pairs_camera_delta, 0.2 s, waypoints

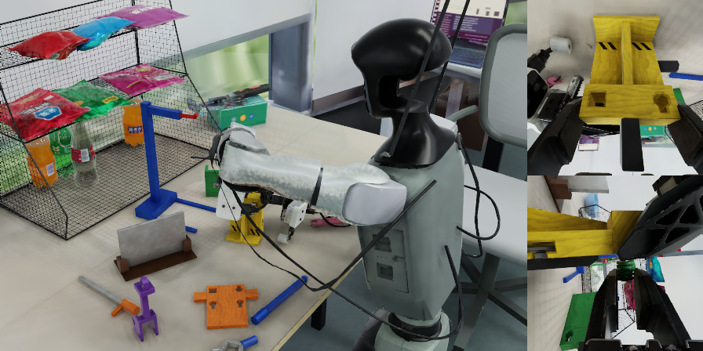R -19 30 1211, -98 -15 -11, 18 -85 -50, 16. L -35 49 1184, 15 50 85, -96 -14 25, 70. Camera 710, 0 -87 -49

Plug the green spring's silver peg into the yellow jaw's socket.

R: position x=-1 y=+2 z=-6 rotation rx=-0.2 ry=-1.0 rz=-0.3 grip=-16 | L: position x=+2 y=-1 z=+1 rotation rx=+0.1 ry=+0.5 rz=+0.0 grip=-41
